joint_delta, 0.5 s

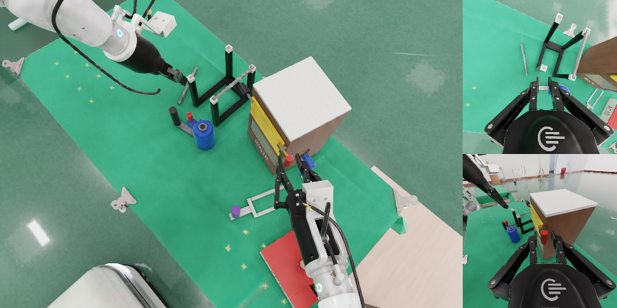R joints 57 -56 -23 66 -75 -53 13, 552 -35 249, 54 77 -34, 82 -57 0, 35. L joints -138 56 164 -82 54 14 -129, 532 331 189, 42 -5 -91, 28 -94 18, 23. Camera 307 -105 895, 24 25 -94, 72 -69 0

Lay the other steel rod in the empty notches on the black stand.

R500500500500500500500501 L588565627509510333366501
